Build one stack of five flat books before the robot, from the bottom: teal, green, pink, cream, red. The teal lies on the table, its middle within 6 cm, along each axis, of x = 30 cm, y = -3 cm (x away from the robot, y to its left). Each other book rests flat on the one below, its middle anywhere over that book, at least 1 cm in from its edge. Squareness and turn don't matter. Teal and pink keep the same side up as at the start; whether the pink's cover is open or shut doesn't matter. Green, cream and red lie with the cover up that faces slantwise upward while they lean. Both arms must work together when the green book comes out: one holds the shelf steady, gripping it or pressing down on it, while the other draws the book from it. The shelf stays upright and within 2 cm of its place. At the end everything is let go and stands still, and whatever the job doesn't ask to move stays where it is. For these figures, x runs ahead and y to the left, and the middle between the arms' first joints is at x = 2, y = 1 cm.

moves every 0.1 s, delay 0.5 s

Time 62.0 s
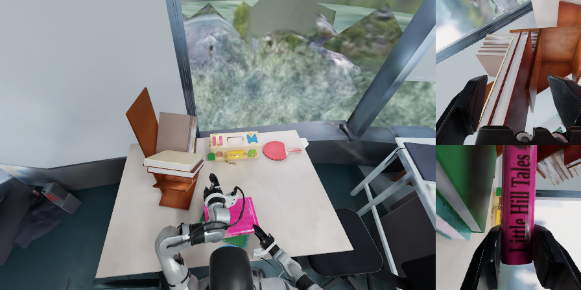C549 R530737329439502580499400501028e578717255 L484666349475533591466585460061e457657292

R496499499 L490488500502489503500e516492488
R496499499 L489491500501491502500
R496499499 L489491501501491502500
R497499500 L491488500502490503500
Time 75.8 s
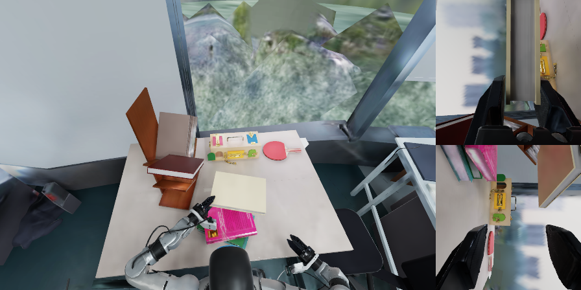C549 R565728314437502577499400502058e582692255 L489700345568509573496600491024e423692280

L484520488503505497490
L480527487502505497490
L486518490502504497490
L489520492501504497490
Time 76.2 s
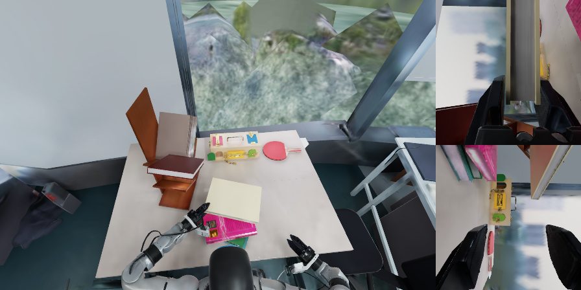C549 R565728314437502577499400502058e582692255 L483709341572507570497600494024e422692275

L490521493501503497490
L490524492501503498490
L491516495
L496512497
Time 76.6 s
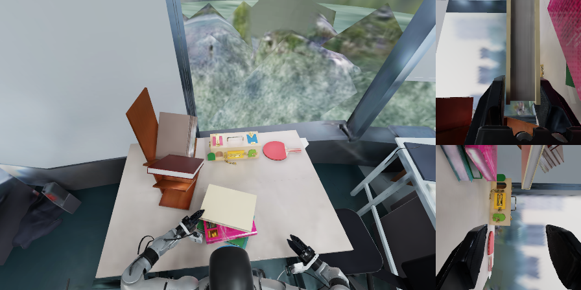C549 R565728314437502577499400502058e582692255 L477718338575504566498600496024e421694273

L500510498
L501510499
L500507500
L500505500
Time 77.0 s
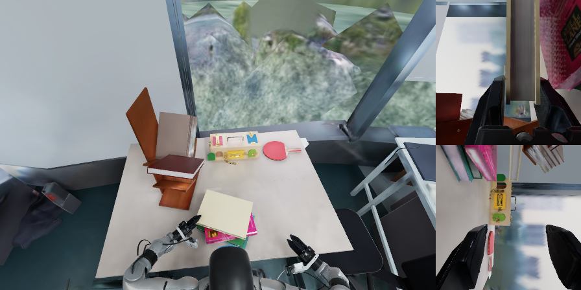C549 R565728314437502577499400502058e582692255 L472727336577503564498600497024e421698274

L500504500
L500504500
L500504500
L500503500
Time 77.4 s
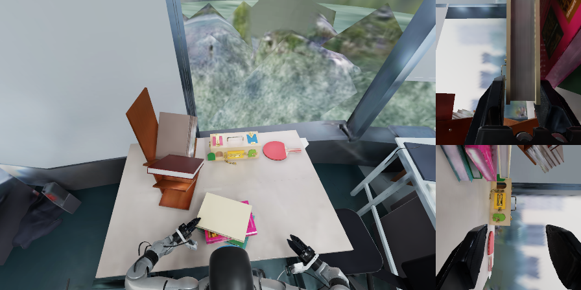C549 R565728314437502577499400502058e582692255 L472733335577503563498600498024e422701275

hold
hold
L500497499
L500497499
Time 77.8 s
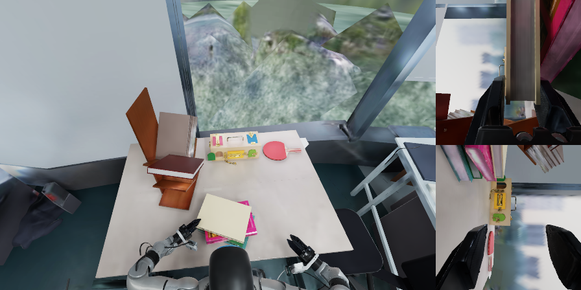C549 R565728314437502577499400502058e582692255 L472736335577503563498600498024e422703276

L500497499
L501497500
L501498500
L500498501
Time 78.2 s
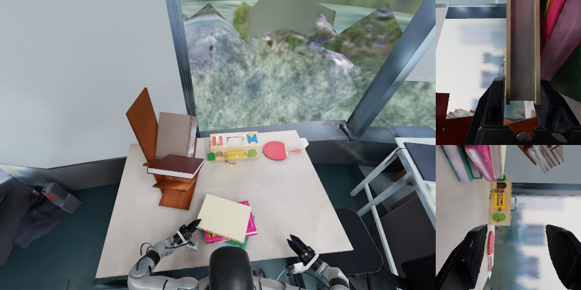C549 R565728314437502577499400502058e582692255 L472737335577502563499600498024e422704276

L500498501
L500498501
hold
hold
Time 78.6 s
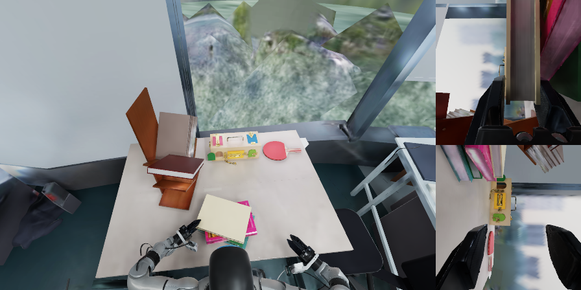C549 R565728314437502577499400502058e582692255 L472737335577502563499600498024e422704276

hold
hold
L500499500500501499505
hold
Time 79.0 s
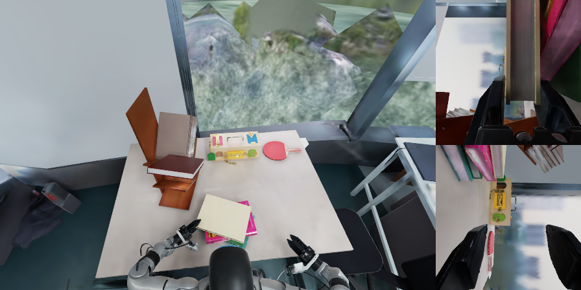C549 R565728314437502577499400502058e582692255 L472736335577502564500600498024e422704276

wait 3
L501500500500500500514
L500500500500500500512
L500501500500500501507
hold
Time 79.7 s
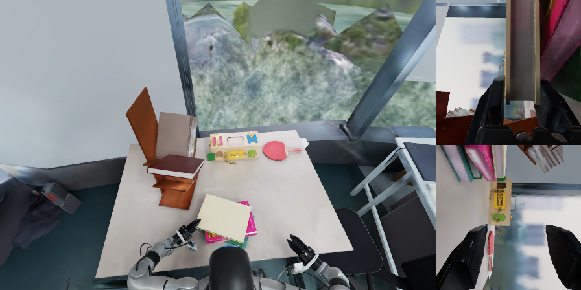C549 R565728314437502577499400502058e582692255 L472736335577501563500600498024e422704276

hold
hold
L500501500500500501518
L500501499500500500518
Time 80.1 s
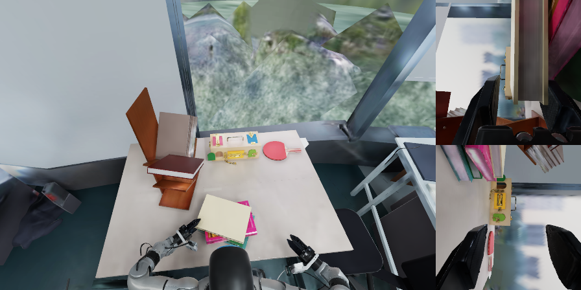C549 R565728314437502577499400502058e582692255 L472736335577501563501600498035e422704276

L500501499500500500510
hold
hold
hold
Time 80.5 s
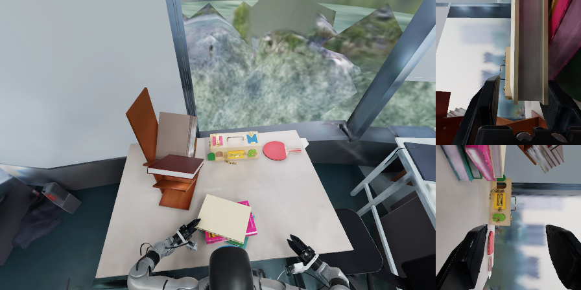C549 R565728314437502577499400502058e582692255 L472736335577501563501600498039e422704276

hold
L488501491
L476500482
L469501475
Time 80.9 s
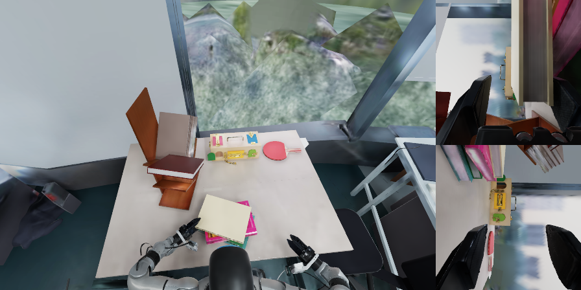C549 R565728314437502577499400502058e582692255 L472736335577501563501600498053e422704276

L479502482
L483484486
L482467487
L492450493498499501500
L506441502498497499500
L521441512497493502500
